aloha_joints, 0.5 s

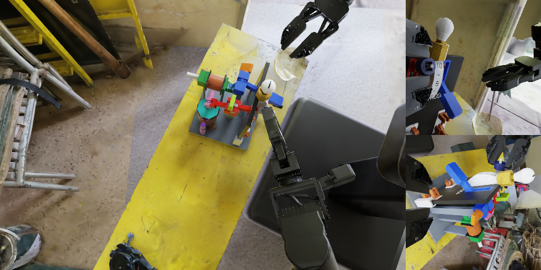R joints -41 -96 92 -128 -42 -17 15, 268 -175 198, 33 80 -50, 92 -38 0, 21. L joints 125 103 58 -147 -33 25 24, 249 33 243, 58 -79 -21, -40 -4 -92, 27. Camera 314 268 913, 9 -18 -98, -90 -44 0
[2.181, 1.790, 1.004, -2.573, -0.584, 0.441, 0.427, 0.33, -0.718, -1.683, 1.598, -2.235, -0.736, -0.289, 0.255, 0.25]

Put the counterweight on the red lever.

[2.168, 1.801, 1.017, -2.551, -0.559, 0.427, 0.429, 0.00, -0.718, -1.683, 1.598, -2.235, -0.736, -0.289, 0.255, 0.26]
